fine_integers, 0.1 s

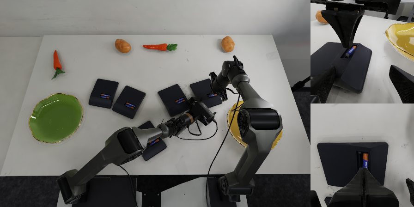R 415 -296 58, 5 3 -100, -95 -32 -6, 0. L 352 -261 37, 56 -76 -33, -81 -59 -1, 93. Camera 5 -5 857, 41 -1 -91, -1 -100 0
41480,-29583,5797,-25085,18002,-439,0,35196,-26073,3702,19641,-10079,14123,9269

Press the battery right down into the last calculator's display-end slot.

41289,-29740,3352,-25243,17992,-404,0,34948,-25887,2655,19907,-10087,13795,9306
